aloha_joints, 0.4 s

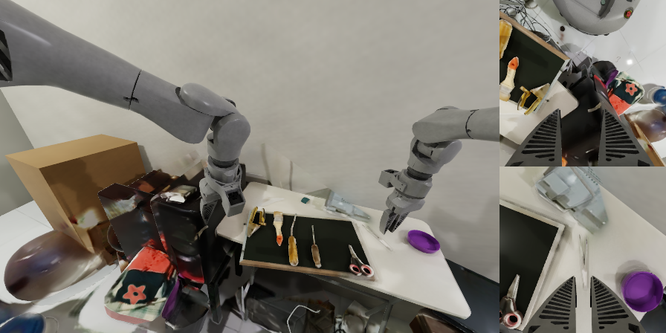R joints 57 -50 -132 -61 87 -65 23, 555 -469 71, 7 -2 -100, 24 -97 4, 26. L joints -75 33 128 -120 -6 16 -66, 507 116 182, 28 15 -95, -45 89 1, 72. Base. Camera 44 27 616, 87 -1 -49, -1 -100 1
[-1.306, 0.568, 2.229, -2.090, -0.112, 0.287, -1.153, 0.60, 0.999, -0.877, -2.300, -1.073, 1.527, -1.139, 0.402, 0.22, 0.000, 0.000, 0.000]

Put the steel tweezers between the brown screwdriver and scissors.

[-1.306, 0.568, 2.229, -2.090, -0.112, 0.287, -1.153, 0.62, 0.869, -0.751, -2.332, -0.833, 1.452, -1.054, 0.614, 0.23, 0.000, 0.000, 0.000]
